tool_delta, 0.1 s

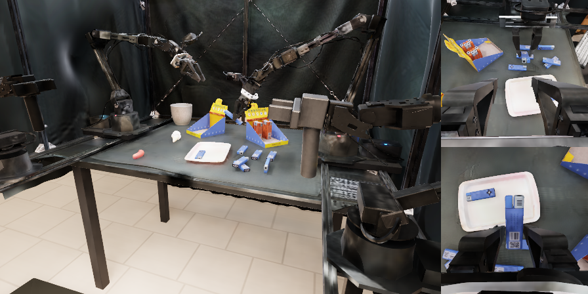R 60 207 987, -53 83 14, 31 4 95, 25. L -81 69 1075, 75 60 -28, -31 -5 -95, 45. Camera 350, 0 32 95, 100 0 0

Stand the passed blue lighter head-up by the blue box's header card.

R542511485499518501476 L513500512500503499501
